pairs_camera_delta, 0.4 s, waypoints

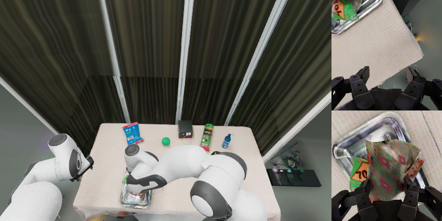R -165 404 1056, -3 68 73, 87 38 -32, 56. L -432 334 941, -2 67 74, -59 59 -55, 68. Camera 1149, 2 -67 -74

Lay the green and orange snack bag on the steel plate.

R: position x=-2 y=+1 z=+8 rotation rx=+0.4 ry=+1.7 rz=+0.8 grip=-1 | L: rotation rx=-0.2 ry=+0.0 rz=-0.3 grip=-1
